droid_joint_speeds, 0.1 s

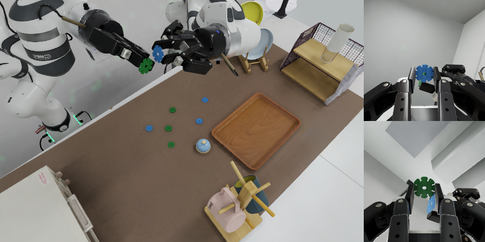R joints 34 -27 -10 -117 -103 157 -128, 559 -206 637, 100 6 6, 0 70 -71, 32. L joints -39 22 -3 -68 -116 124 87, 573 -166 647, 3 -93 36, -95 8 30, 32. Camera 877 -376 957, -42 36 -83, 65 76 -1

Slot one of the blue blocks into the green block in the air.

[0.00, 0.00, 0.00, 0.00, 0.00, 0.00, 0.00, 1.00, -0.04, 0.08, -0.01, 0.11, 0.05, 0.07, -0.06, 1.00]
